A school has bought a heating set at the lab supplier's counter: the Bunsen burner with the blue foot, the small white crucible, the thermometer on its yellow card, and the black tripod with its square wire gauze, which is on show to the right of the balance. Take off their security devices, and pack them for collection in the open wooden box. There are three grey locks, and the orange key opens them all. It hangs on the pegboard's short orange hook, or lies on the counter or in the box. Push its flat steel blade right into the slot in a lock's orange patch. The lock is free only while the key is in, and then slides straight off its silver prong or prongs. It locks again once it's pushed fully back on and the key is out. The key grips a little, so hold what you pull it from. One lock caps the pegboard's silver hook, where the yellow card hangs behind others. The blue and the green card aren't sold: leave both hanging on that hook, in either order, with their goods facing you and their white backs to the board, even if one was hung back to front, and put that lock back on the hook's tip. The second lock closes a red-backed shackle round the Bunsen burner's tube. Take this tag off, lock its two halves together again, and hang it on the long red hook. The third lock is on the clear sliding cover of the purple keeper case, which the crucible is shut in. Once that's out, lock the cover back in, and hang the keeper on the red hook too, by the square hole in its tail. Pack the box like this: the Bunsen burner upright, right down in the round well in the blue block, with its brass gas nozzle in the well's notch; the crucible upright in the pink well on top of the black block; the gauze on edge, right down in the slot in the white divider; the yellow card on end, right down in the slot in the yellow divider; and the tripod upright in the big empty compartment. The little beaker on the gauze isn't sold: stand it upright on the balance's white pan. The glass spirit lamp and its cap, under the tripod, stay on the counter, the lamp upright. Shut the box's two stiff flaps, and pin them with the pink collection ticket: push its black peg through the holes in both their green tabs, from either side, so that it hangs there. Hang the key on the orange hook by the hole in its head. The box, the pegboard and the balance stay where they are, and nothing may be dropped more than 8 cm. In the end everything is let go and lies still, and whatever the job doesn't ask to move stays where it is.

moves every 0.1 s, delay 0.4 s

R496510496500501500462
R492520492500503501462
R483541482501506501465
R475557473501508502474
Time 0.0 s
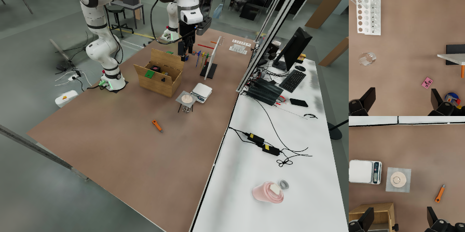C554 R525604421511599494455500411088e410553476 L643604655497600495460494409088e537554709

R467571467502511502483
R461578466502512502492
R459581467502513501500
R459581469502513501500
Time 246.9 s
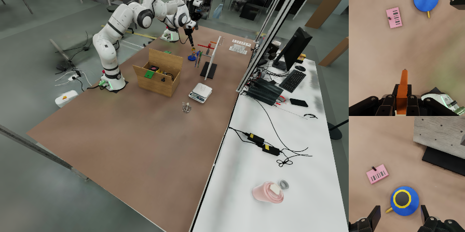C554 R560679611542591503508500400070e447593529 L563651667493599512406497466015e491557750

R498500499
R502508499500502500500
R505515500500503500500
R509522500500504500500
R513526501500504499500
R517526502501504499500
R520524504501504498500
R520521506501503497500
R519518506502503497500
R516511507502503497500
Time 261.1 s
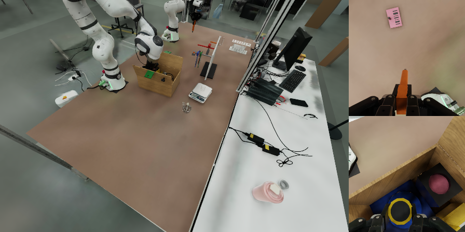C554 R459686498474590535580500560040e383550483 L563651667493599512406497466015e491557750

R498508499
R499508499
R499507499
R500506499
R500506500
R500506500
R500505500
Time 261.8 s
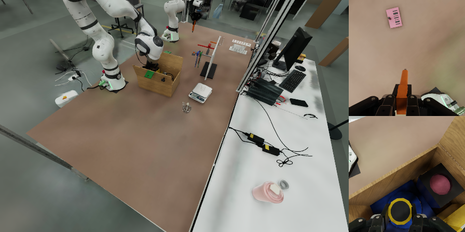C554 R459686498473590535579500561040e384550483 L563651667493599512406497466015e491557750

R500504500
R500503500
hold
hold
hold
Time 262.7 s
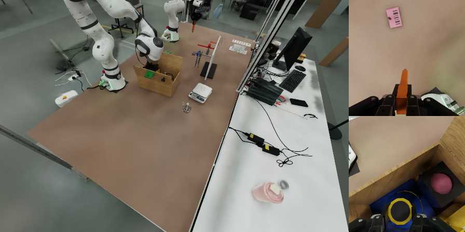C554 R459688498473590535579500561040e385550483 L563651667493599512406497466015e491557750

R500506500
R500507500
R500506500
R501504500
R501502500
hold
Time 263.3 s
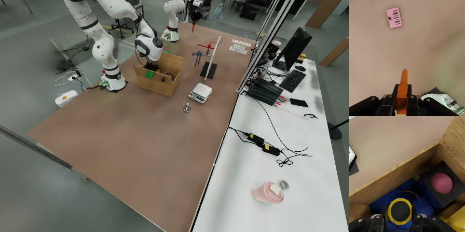C554 R458689498474590535580500561040e385550483 L563651667493599512406497466015e491557750

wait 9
R501502500500500500521 L493500492
R501502500500500500521 L487500484
R501502500500500500521 L472500467
R500501500500500500515 L461500452
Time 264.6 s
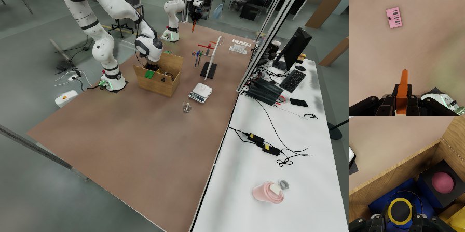C554 R458690498474590535580500560040e386550483 L563651667493599512406497466015e491557750

R500500500500500500506 L451501438
L447501429
R503488497 L446500425
R506479493 L445500422502497500490
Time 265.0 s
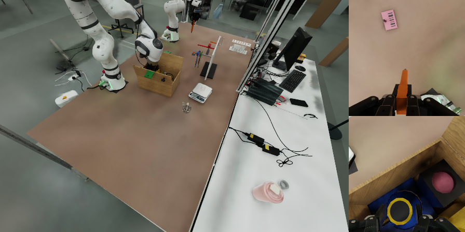C554 R459690498474590535580500560057e387550484 L559650663493599511406497467015e491557749

R508467488 L445501421502497501490
R507457484 L445501420502497501490
R502450484499500501485 L446509421502498501490
R497446487497501500485 L447516422502498501490
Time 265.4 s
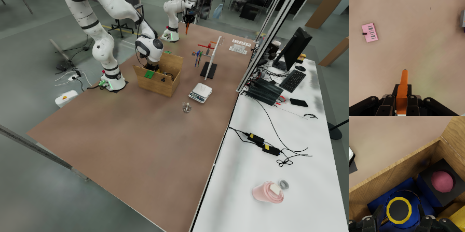C554 R460690498474590535580499561060e387550484 L542650645494599510406498467015e494554745

R490436500493503498487 L448528425502498502490
R485427510490504496500 L450537428502498502490
R482422525482510490500 L455540435503497502490
R480422534475515485500 L460540442503497502490
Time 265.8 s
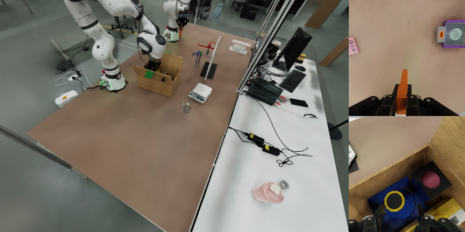C554 R464680497474589537579497562053e383550483 L525651624495599510406499467015e500550732

R480432543473526479500e383552509 L472540454502498501490
R479444546474534476500e388561510 L481540463
R480461548484543476500 L490535475
R486473549494549476500 L495529483
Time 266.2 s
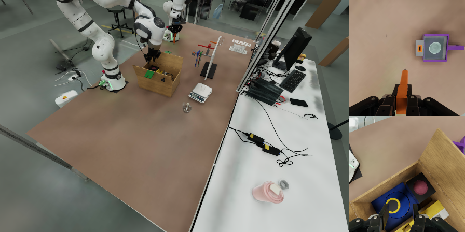C554 R465661503480593531581497559045e367553484 L510660607493599510406497467015e506549714

R492485550505553479500 L498518488
R496494550511555482500 L498510490
R500503550515556487500 L499504491
R503510550518556490500 L499502492500499497490
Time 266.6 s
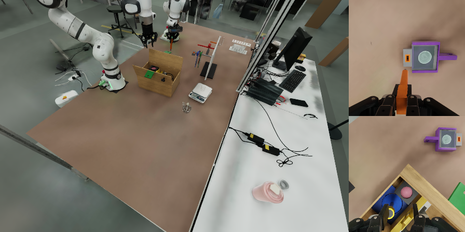C554 R461642522506599513594490534045e341565488 L504671599491599511406496466015e510551701

R507519550518556495500 L499503492501499497490
R510526549519556498500 L498503493
R515539549518555502500 L498503494
R519548551517553505500 L499503496
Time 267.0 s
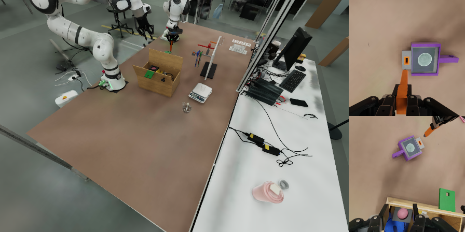C554 R459639544529595516595474483045e327577492 L504674598491599511406495466015e511551698

R522561550515546506500 L501502498
R524571548513540507500
R525578539510530506500e556473559 L502500501
R524581532508522505500e565471557 L501499502
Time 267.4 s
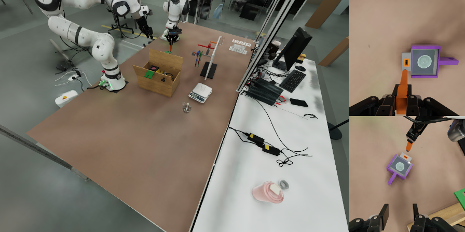C554 R459647563539591518572482433045e325581501 L504674596493599511406498466015e512552697

R522577523506515505500 L500498503
R520573517504510504500 L500498503
R518562512503507504500 L500498503
R517554509502504502500 L500498502
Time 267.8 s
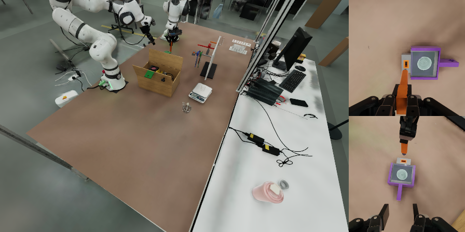C554 R464667577541590515545494411045e333579517 L504675595493599512406498465015e512552695

R515541506 L500499502
R513531503 L500499502
R510518501 L501499501
R508510499 L501499501
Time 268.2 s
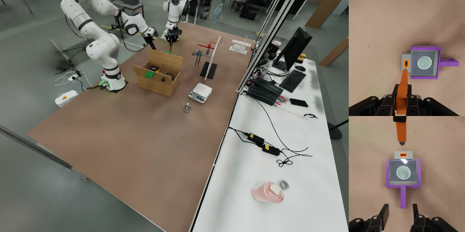C554 R468689582540590514536498407045e349574531 L504675595493599512406498465015e512552695

R507505498 L501499501
R506503497
R506503496
R506503496
